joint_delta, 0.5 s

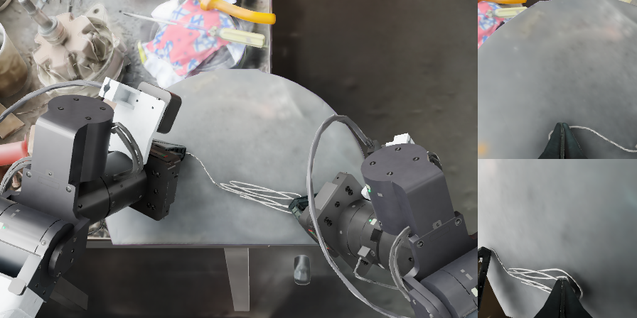R joints 30 49 49 -44 -16 71, 204 -59 213, 46 58 -67, -35 -57 -74, 0. L joints -21 58 53 -39 15 -4, 264 83 221, 57 -50 -66, -48 -85 23, 0. Camera -12 -4 897, 37 2 -93, 1 -100 -2

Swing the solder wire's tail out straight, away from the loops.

R519563588415531511500 L486512548464485489500
